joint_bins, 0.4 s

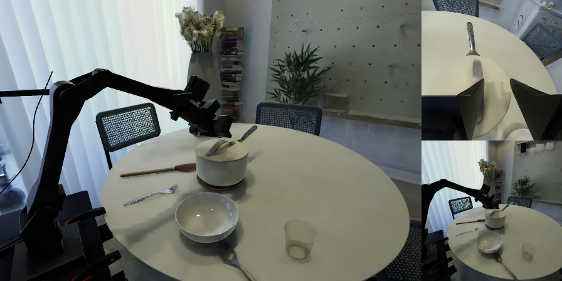R joints 4 113 89 -15 9 -13, 557 13 192, 77 -10 -63, 10 -96 28, 47. Camera 104 -575 488, 52 76 -39, 83 -56 -1

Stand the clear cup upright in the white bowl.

86 129 133 104 123 149 255
